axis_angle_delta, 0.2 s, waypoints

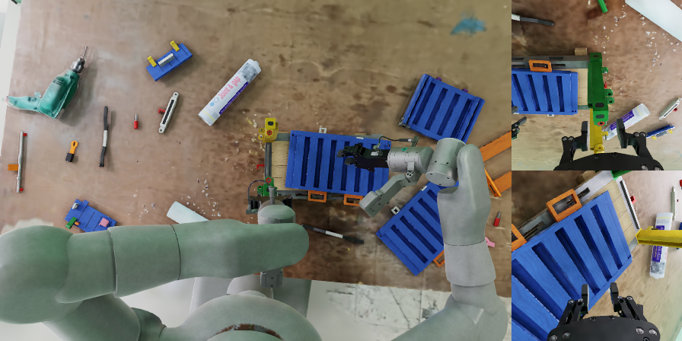R 452 -169 133, 5 63 -78, 33 72 60, 28. L 314 10 252, 27 6 -96, -19 98 0, 36. Camera 265 32 1150, 12 2 -99, 16 -99 0

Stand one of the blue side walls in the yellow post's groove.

right position: 0.4 0.0 0.7; rotation: -0.79 -0.23 0.57 9.7; gripper: 2.7
left position: 0.1 0.0 0.2; rotation: 0.24 -0.83 0.51 0.2; gripper: 3.8
